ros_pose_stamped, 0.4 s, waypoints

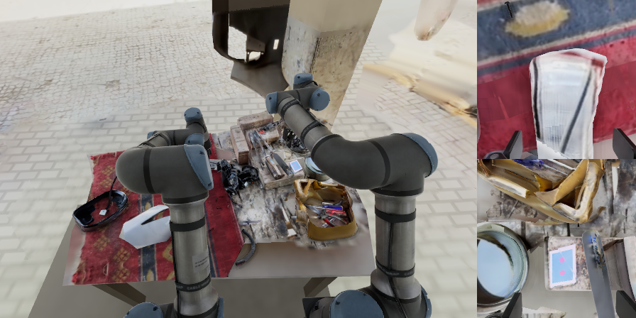R 680 -284 198, -26 -6 -96, -23 97 0, 88. L 728 144 56, -1 -14 -99, 100 -3 0, 87. Camera -73 33 1000, 65 -3 -76, -5 -100 0
right_pose: {position: {x: 0.6802, y: -0.2843, z: 0.1977}, orientation: {x: 0.114, y: -0.985, z: 0.017, w: 0.132}}
right_gripper: {position: 0.0876}
left_pose: {position: {x: 0.7278, y: 0.1443, z: 0.0558}, orientation: {x: 0.717, y: 0.693, z: -0.051, w: 0.048}}
left_gripper: {position: 0.0870}

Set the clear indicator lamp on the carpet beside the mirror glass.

right_pose: {position: {x: 0.6802, y: -0.2844, z: 0.1978}, orientation: {x: 0.114, y: -0.985, z: 0.017, w: 0.132}}
left_pose: {position: {x: 0.7271, y: 0.1396, z: 0.0206}, orientation: {x: 0.715, y: 0.696, z: -0.051, w: 0.049}}
left_gripper: {position: 0.0876}
